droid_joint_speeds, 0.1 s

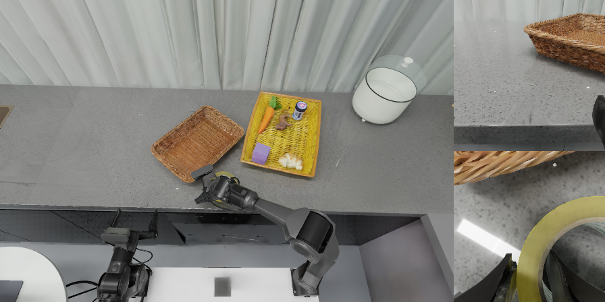R joints 56 100 -76 -16 47 35, 272 29 31, 39 21 -90, 49 -87 1, 21. L joints -3 0 0 -3 14 3, 177 277 65, 98 -6 -16, -7 -100 -5, 116. Camera -86 -10 874, 53 -1 -84, -1 -100 1

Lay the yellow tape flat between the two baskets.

[0.00, 0.01, -0.01, -0.02, 0.01, 0.00, 0.62, 0.00, 0.00, 0.00, 0.00, 0.00, 0.00, 0.00]
